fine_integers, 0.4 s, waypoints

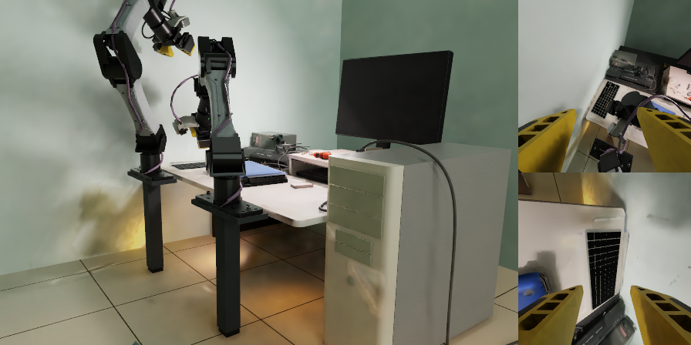R 203 290 106, 6 59 -81, 6 81 59, 60. L 153 307 403, 71 29 -64, 37 -93 -1, 80. Camera -510 -1056 278, 58 79 -19, 81 -59 0
20293,29000,10582,1120,29473,9616,5963,15320,30744,40322,-26527,-5080,-12390,7980

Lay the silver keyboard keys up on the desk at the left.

20008,28058,11213,1070,29770,9280,5992,15344,30753,40350,-26526,-5068,-12388,7956
